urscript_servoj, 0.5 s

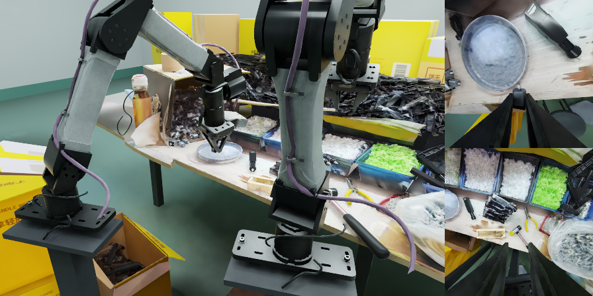R joints -19 74 72 -64 -4 -8, 279 -314 238, 40 -7 -91, -18 -98 0, 30. L joints -34 118 84 -44 -9 7, 370 9 67, 26 0 -97, -63 -76 -17, 19. Camera -440 -222 426, 89 24 -40, 26 -97 0
servoj([-0.3285, 1.2883, 1.2555, -1.1238, -0.0630, -0.1368]) # right
rq_move(171) # right
servoj([-0.5928, 2.0518, 1.4590, -0.7658, -0.1492, 0.1270]) # left
rq_move(201) # left

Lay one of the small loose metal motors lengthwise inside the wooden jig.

rq_move(168) # right
servoj([-0.7490, 2.0629, 1.5760, -0.8588, 0.0959, 0.7276]) # left
rq_move(255) # left
